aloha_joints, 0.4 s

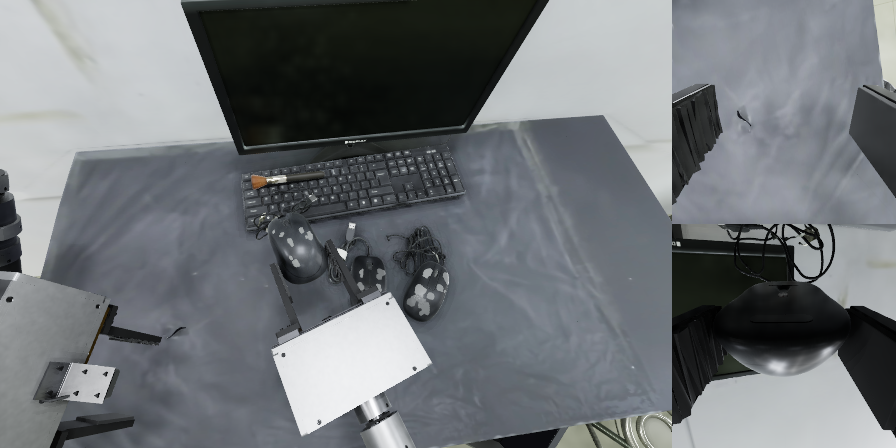R joints -10 60 48 -67 -51 -35 -77, 555 59 176, 18 98 -10, -98 18 1, 62. L joints -8 90 -45 -102 -52 124 -56, 327 68 159, 18 -17 -97, -68 -74 0, 72. Camera 503 -50 555, 28 32 -91, 81 -59 4
[-0.136, 1.579, -0.783, -1.788, -0.908, 2.171, -0.982, 1.00, -0.167, 1.049, 0.831, -1.174, -0.891, -0.607, -1.337, 0.86]

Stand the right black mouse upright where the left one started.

[-0.139, 1.574, -0.785, -1.783, -0.909, 2.169, -0.975, 1.00, -0.127, 1.017, 0.653, -1.142, -0.987, -0.583, -1.229, 0.81]
